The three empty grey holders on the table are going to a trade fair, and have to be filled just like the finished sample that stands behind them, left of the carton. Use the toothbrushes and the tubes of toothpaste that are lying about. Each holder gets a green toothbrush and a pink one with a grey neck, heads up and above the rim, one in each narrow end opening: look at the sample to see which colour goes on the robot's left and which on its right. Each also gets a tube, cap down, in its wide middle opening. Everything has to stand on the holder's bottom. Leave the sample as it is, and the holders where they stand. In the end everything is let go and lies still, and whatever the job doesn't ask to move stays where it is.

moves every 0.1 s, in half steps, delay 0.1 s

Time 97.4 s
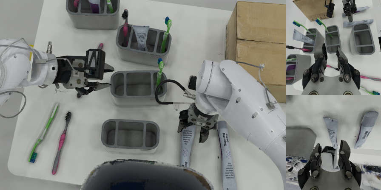C574 R534805308484594470597510477054e588724264 L480775338579561500482522404029e390711272

L463512497536540530500e499452520
L462516499536540532500
L468516502536540530500
L470518500534542530500
L472520502534544530500
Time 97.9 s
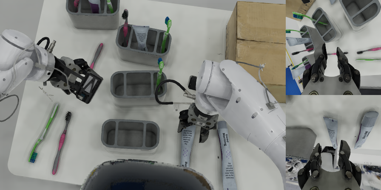C574 R534805308484594470597510477054e588724264 L470781337557582497441539429029e390702276

L478522501534544530500
L480526501534544528500e510466517
L480526501532546528500e510468515
L476530503532548530500
L482532504534548526500
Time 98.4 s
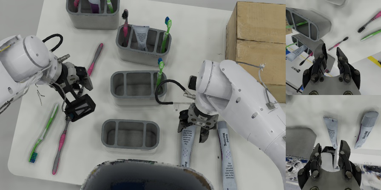C574 R534805308484594470597510477054e588724264 L463789338533594507410534474029e392696279

L484536502532548526500
L482540502532548526500
L486542504531546522500
L486544504529544521500
L490542503522536517500
